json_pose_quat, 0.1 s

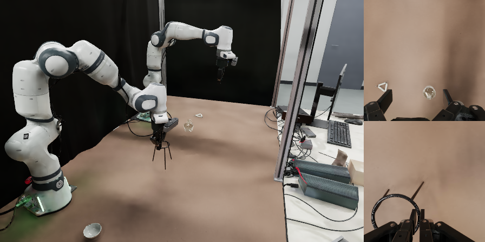R 349 -128 143, -1 -2 -100, -15 -99 2, 9. L 560 424 391, -6 5 -100, 4 -100 -5, 87. Camera 826 -1097 767, -31 86 -40, 94 33 0
{"right": {"position": [0.349, -0.128, 0.143], "rotation": [0.010, 0.997, -0.074, -0.005], "gripper": 0.009}, "left": {"position": [0.560, 0.424, 0.391], "rotation": [0.024, -0.999, -0.023, 0.030], "gripper": 0.087}}

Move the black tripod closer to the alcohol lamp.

{"right": {"position": [0.350, -0.118, 0.136], "rotation": [0.001, 0.997, -0.075, 0.003], "gripper": 0.000}}
